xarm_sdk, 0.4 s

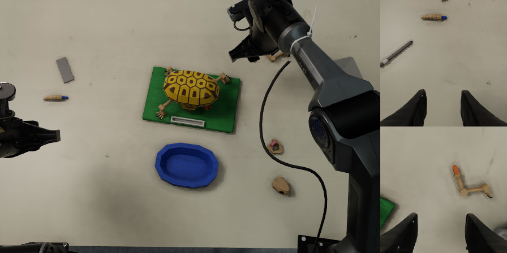R 458 -166 90, 17 -12 -98, 37 -91 17, 47. L 228 307 193, 40 1 -92, 4 -100 1, 33. Camera 7 -7 865, 33 1 -94, 0 -100 -1
right.set_servo_cartesian([457.6, -166.0, 90.3, 169.9, -6.1, 23.4])
right.set_gripper_position(400)
left.set_servo_cartesian([228.3, 306.6, 193.3, 179.7, -23.3, 2.7])
left.set_gripper_position(280)

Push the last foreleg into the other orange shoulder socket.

right.set_servo_cartesian([479.1, -203.4, 73.4, 172.6, -14.9, -16.2])
right.set_gripper_position(411)
left.set_servo_cartesian([228.3, 306.7, 193.2, 179.6, -23.3, 2.6])
left.set_gripper_position(283)
